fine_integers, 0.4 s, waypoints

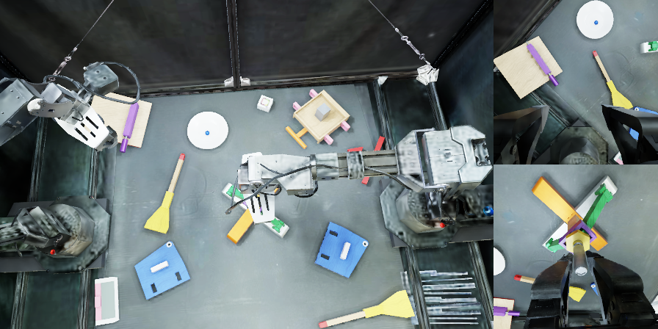R 33 -25 157, 0 -1 -100, -100 -10 0, 16. L 175 298 277, 17 -16 -97, -72 -69 -1, 65. Camera -160 -4 981, 32 -1 -95, -7 -100 -1
3253,-2452,15687,23202,-21089,120,1561,17486,29819,27743,27959,-11909,3349,6550

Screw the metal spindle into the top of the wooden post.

3237,-2546,15565,23049,-21249,129,3042,17486,29820,27745,27959,-11909,3349,6552
